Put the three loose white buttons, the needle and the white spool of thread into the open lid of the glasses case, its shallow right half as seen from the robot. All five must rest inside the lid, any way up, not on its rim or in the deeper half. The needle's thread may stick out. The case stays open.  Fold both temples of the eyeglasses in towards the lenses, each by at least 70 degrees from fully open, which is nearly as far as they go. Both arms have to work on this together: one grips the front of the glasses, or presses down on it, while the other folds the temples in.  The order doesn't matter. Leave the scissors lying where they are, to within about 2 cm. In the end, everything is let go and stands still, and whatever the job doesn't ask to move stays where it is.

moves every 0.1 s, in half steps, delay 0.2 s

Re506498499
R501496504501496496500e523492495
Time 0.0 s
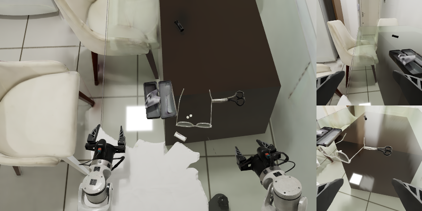C566 R574766326477557579595497530083e567758207 L447771347510528595600500490082e442760207

R499494506503490494500e547484491
R497494506503486492500e567474489
R493496507503482492500e583462488
R487496508501480492500e594450491
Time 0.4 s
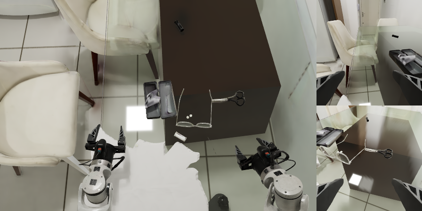C566 R574765328474556578593493536083e576754206 L447771347510528595600500490082e442760207

R485502506499480492500e600440496
R478506505497480494500e599428502
R476512501492484497500e595422513
R476516499490486499500e588418522
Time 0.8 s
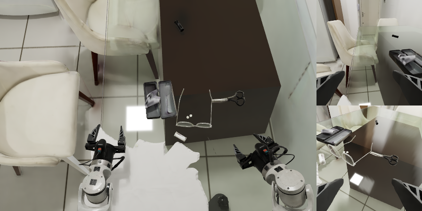C566 R571763330465557575587489549083e595743206 L447771347510528595600500490082e442760207

R475520497488488502500e577418530
R479526497486490502500e565422535
R481526497488494500500e552430537
R487524496488496500500e539442535
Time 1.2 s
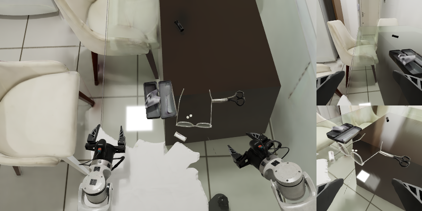C566 R565766330458561567582495557083e611727211 L447771347510528595600500490082e442760207

R489520493490498499500e526458529
R495514497494500499500e515476518
R495508497e505490507
hold
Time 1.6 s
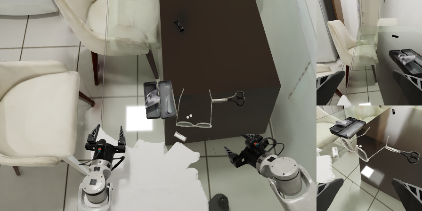C566 R563770329457566562582498558083e617718216 L447771347510528595600500490082e442760207

hold
hold
hold
R488504504498498500460
R477506507498494498460
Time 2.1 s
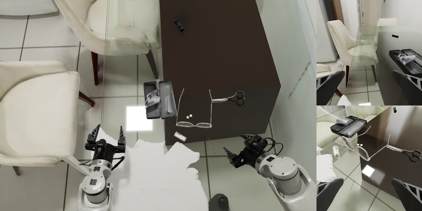C566 R563770329457566562581498558083e618716219 L447771347510528595600500490082e442760207

R452512515497486496473
R428518522495482497492
R407526529495478495500
R394528535495474491500
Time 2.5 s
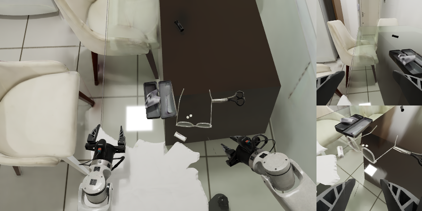C566 R553773332453568556576500564043e619717229 L447771347510528595600500490082e442760207

R369526543493468493500e435630598
R355518548495466497500e427604615
R389512542498474498500
R419514529495482497500
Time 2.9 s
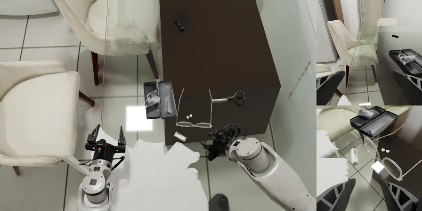C566 R530780338447574542562500578043e613728247 L447771347510528595600500490082e442760207

R452514517498490498500
R473514510500494500500
R490512503e498494514
R494500501e503492510
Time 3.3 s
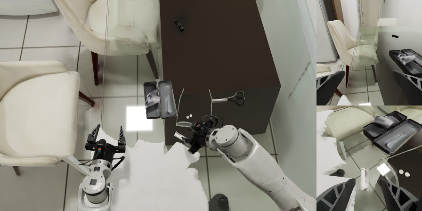C566 R519784342445575536555500583043e605735259 L447771347510528595600500490082e442760207

hold
hold
hold
hold
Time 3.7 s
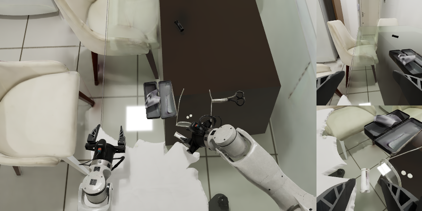C566 R519784342445575536555500584043e604735260 L447771347510528595600500490082e442760207

R494510503
R490522503
R483540506500504500500
R479552509
R484546500
R496532501
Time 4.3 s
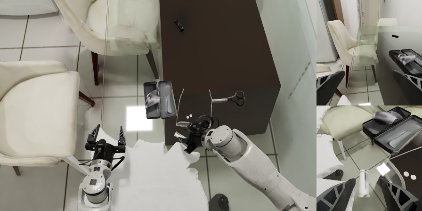C566 R516791343445575537556500583043e602737261 L447771347510528595600500490082e442760207

R500516500500500498468e503494506
R500506498500500500468e503492506
R500500502500500500481
R500500500500500500491
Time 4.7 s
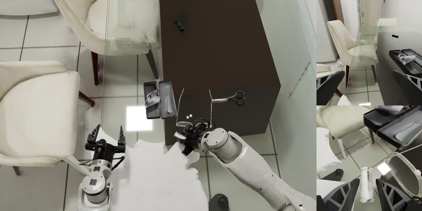C566 R515795343446575537556500583021e601738261 L447771347510528595600500490082e442760207

R498500500500500500491
R498500500500500500491
R498488500
R500476500
R501468504
R503466504
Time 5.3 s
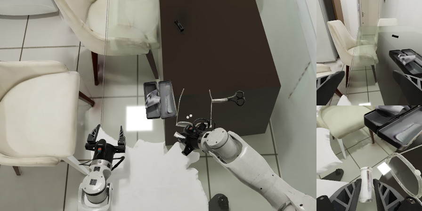C566 R515794343446576536556501583020e601737262 L447771347510528595600500490082e442760207

R501478504
R503490504
hold
hold
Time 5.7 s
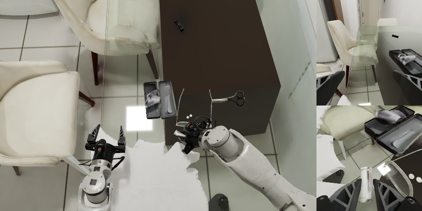C566 R515790343446576536556500583020e602736262 L447771347510528595600500490082e442760207

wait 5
R499488504500502500490
R497478508500504500490
R491450521502512500490
R489428534502518500490
R478436560503520504490e466506543
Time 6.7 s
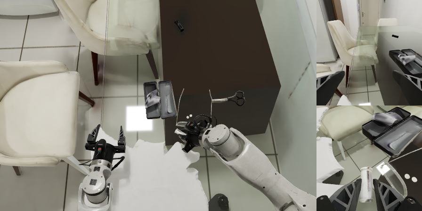C566 R516785345449577539560500580020e600737264 L447771347510528595600500490082e442760207

R473458582503524504490e462486564
R470482603500526500490
R466494616500526498490
R464500620500528500490
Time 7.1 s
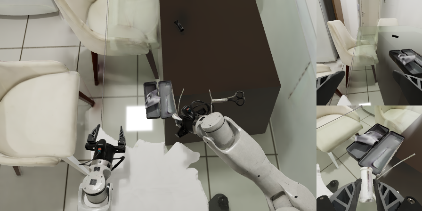C566 R511775361455575548574500568020e591737274 L447771347510528595600500490082e442760207

R466500622500528500490
R469504609500526500490e412470565
R476508600500524498490e419458560
R484538575499522496490
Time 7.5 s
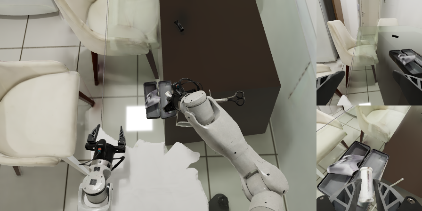C566 R504776383464575555584501554020e575736286 L447771347510528595600500490082e442760207

R487562552500522498490
R497572523498514498490
R499560508
R500540502
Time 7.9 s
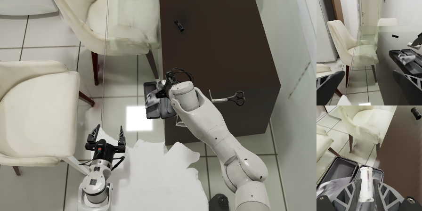C566 R500785397474575560592500539020e560732293 L447771347510528595600500490082e442760207

R498526498
R498512498
R498506498
hold
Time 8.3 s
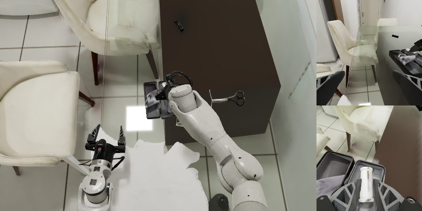C566 R501791398475576560592500538020e558732293 L447771347510528595600500490082e442760207

hold
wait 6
R500500500500500500514
R500500500500500500510
R500500500500500500505
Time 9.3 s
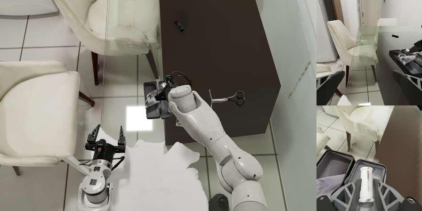C566 R501791398475576560592500539023e557733293 L447771347510528595600500490082e442760207

hold
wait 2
R500486498 L498500500496508501500
R500474498 L496500499490514503500
R491450477498496498490 L488496498481530507500
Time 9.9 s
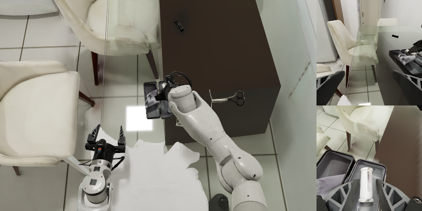C566 R500791397475576560592500539030e558733293 L447772347512530595599500487082e438759209

R481434454494492497490 L490492497473546508500
R461446423489484495494 L478488499468554517500
R454470399487480494500e536494499 L475492497465560521500
R448488386487480494500e546474510 L472490500469554523500
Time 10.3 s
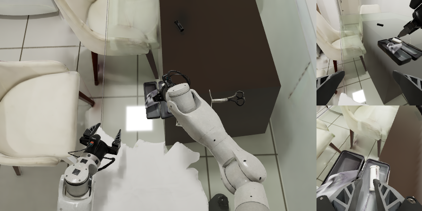C566 R497781387474580554589499545020e562733293 L446771345538549578590501456082e419753218

R454494385488478488500 L473496498473548522500
R447496382488476488500 L484500498480532515500
R447496382488478488500 L486500502489518510500
R451498384488478488500 L496502501494510503500
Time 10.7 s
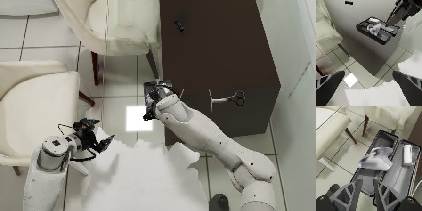C566 R487780366472586542583500556020e566731293 L442770344552567553571501429082e398740233

R449498384486478490500 L494500503e489484508
R456514401489480491500 Le492488501
R463530420493482491500e482480515
R479534448493490493500e490474516
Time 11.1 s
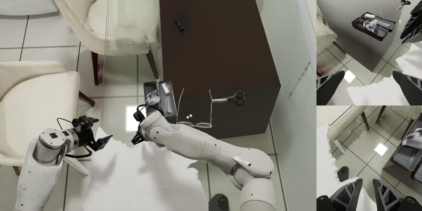C566 R475781339473592528572500569020e565728295 L441770344553571547566500425082e394735237

R493524479499494494500
R501514496
R499506496
Re503492504
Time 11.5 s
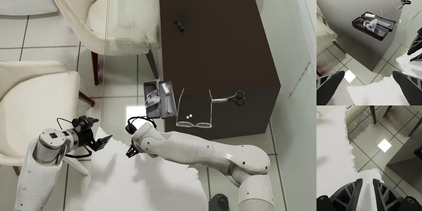C566 R472786332476594524569499573020e563726297 L441770344553571547566500425082e394734237

Re503490504
hold
hold
hold
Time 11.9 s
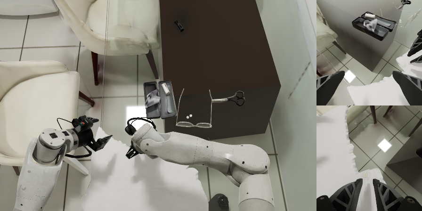C566 R472786332476594524569499573020e562725297 L441770344553571547566500425082e394734237

R495512505
R489526510
R487534506e487486508
R490536503e489478512
R499524508
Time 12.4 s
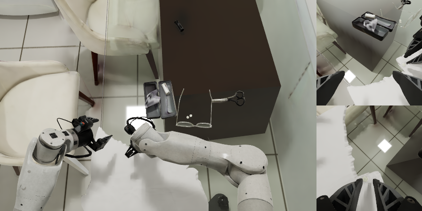C566 R470791333475594523569501572020e561725297 L441770344553571547566500425082e394734237

R500516502
R498510500e498474512
R498508498e498466514
R504504501500500498488
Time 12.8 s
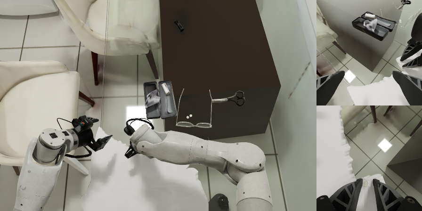C566 R470794334475594524569500572020e560723298 L441770344553571547566500425082e394734237

R504504501500500500488
R502504500500500500494
R502504500
R502504500
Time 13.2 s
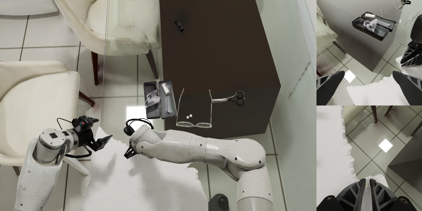C566 R470794334475594524569500572010e559719300 L441770344553571547566500425082e394734237

hold
R502492500
R502478500
R500468500e502464512
R496464503e502456514
R499476504
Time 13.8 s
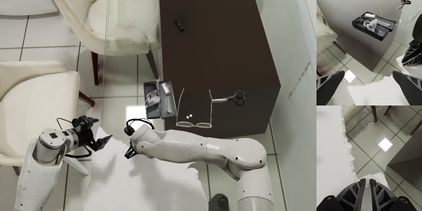C566 R470793333476594523569500572010e560718300 L441770344553571547566500425082e394734237

R498490502
R498496502
R498496502
R498496500
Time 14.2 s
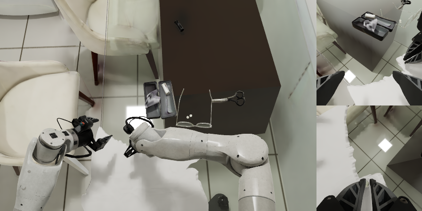C566 R470789334475594523569500572010e561713302 L441770344553571547566500425082e394734237

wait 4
R505496507
R512492514
R536492539
R555494561e531464504
R579496586e539454505
R592496598
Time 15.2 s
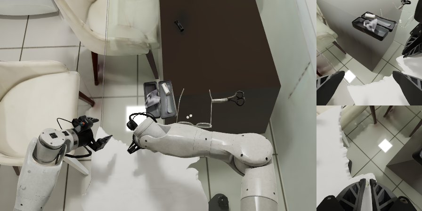C566 R476788340474594522569502573010e564710302 L441770344553571547566500425082e394734237

R599496603
R597496600
R582498583e508462503
R570500567e499462504
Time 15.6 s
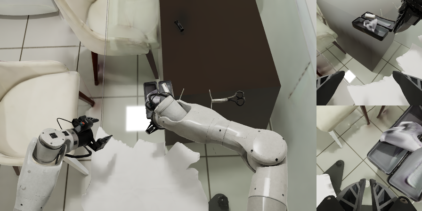C566 R494786360474594523568501573010e570704302 L441770344553571547566500425082e394734237

R544514542
R521532521
R504534501
R504528499
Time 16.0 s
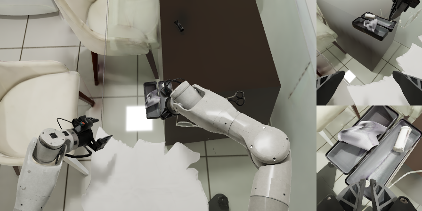C566 R503789370475594524569500572010e570700303 L441770344553571547566500425082e394734237

R502514498e490490503
R500508498e492488503
hold
hold
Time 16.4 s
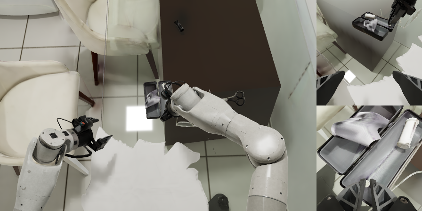C566 R504792370475594523569501572010e569701303 L441770344553571547566500425082e394734237

hold
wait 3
R500500498500500500509
R500500498500500500509
R502500500500500500506
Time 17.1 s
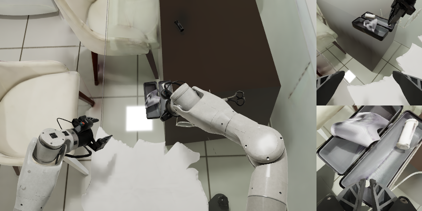C566 R504792370475594523569500572012e568700303 L441770344553571547566500425082e394734237

hold
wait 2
R500488500
R502476500500498500500
R510470501500486500500
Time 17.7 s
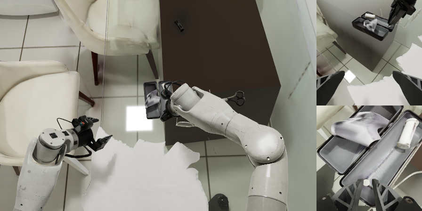C566 R504792369475594523569500572017e569699303 L441770344553571547566500425082e394734237

R520472499500474500500
R543486502502458500500e512458498
R555496500502444500500e508464499
R573500502501438496500
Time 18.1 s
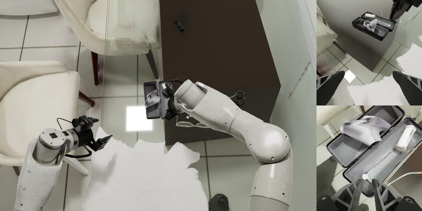C566 R507787368469594518553501585017e571695303 L441770344553571547566500425082e394734237

R573500502500436498500
R573500504502436498500
R571502502502434498500
R557504502500446498500
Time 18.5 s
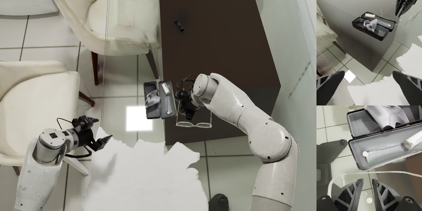C566 R521787368465594502506500600017e571692303 L441770344553571547566500425082e394734237

R547504502500460498500
R527508502500476498500
R514514502500490498500
R502512500e500516500
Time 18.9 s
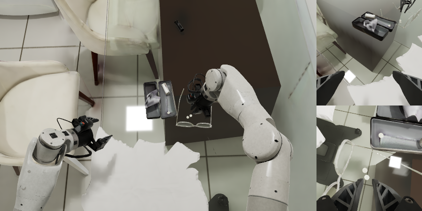C566 R531787368467594491474500597017e568695303 L441770344553571547566500425082e394734237

R502504498
R496498499
hold
hold
